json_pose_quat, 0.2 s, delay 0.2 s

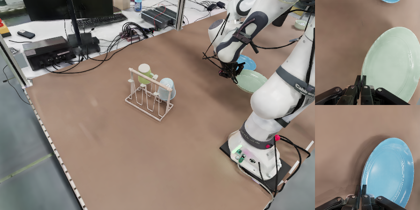R 472 -52 22, -55 28 -79, -69 38 62, 5. L 275 264 93, -39 -40 -83, -59 -59 56, 5. Camera -56 1150 762, 48 -47 -74, -63 -77 7
{"right": {"position": [0.472, -0.052, 0.022], "rotation": [0.175, 0.486, -0.811, -0.275], "gripper": 0.005}, "left": {"position": [0.275, 0.264, 0.093], "rotation": [0.270, 0.884, -0.366, -0.111], "gripper": 0.005}}

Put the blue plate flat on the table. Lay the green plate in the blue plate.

{"right": {"position": [0.475, -0.049, 0.021], "rotation": [0.175, 0.471, -0.819, -0.277], "gripper": 0.002}, "left": {"rotation": [0.270, 0.884, -0.366, -0.110], "gripper": 0.000}}
